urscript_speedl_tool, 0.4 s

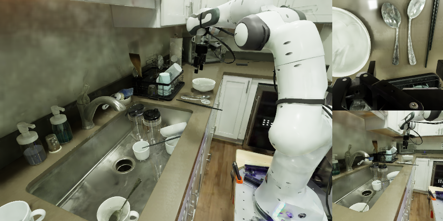R 205 303 1080, -4 100 0, -49 -2 -87, 88. Camera 479, 0 47 88, 100 0 0

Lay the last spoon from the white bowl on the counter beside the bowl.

speedl(in_tool([0.001, -0.001, 0.000, 0.01, 0.00, -0.01]), a=5)
rq_move(0)
